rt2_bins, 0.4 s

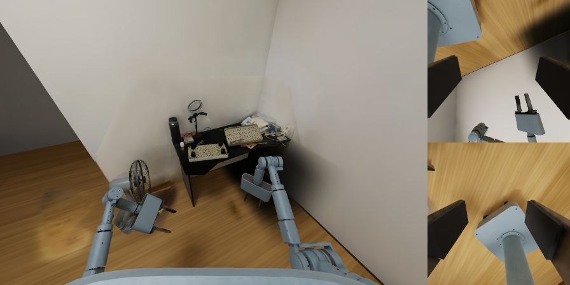R 477 -211 138, 0 0 -100, -59 -81 0, 69. L 378 233 124, 4 -71 -70, 98 -9 15, 87. Base. Camera 22 0 875, 82 1 -57, 0 -100 -1

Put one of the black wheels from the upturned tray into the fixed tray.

0 128 128 128 128 128 128 54 128 128 128 128 128 128 2 140 128 128
